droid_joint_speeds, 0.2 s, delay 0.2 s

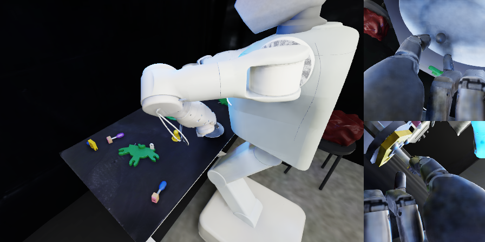R joints 71 -41 6 72 -67 6 25, 508 -43 195, -22 84 -50, -97 -25 -1, 18, tips -45 -81 199, -42 -105 198, -26 -75 100, -5 -78 93, 13 -85 83. L joints 88 -38 -49 113 -93 -30 -17, 246 -5 34, -22 -45 -86, 89 -45 1, 34, tips -45 75 197, -44 116 197, -25 77 99, -4 79 94, 15 84 84. Camera -80 660 622, 51 -60 -62, -77 -64 0

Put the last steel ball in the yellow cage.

[0.00, 0.00, 0.00, 0.00, 0.00, 0.00, 0.00, 0.79, 0.000, 0.000, 0.000, 0.000, 0.000, 0.000, 0.000, 0.000, 0.000, 0.000, 0.000, 0.000, 0.000, 0.000, 0.000, -0.05, 0.02, -0.01, -0.04, -0.02, -0.03, 0.00, 0.62, 0.000, 0.000, 0.000, 0.000, 0.000, 0.000, 0.000, 0.000, 0.000, 0.000, 0.000, 0.000, 0.000, 0.000, 0.000]
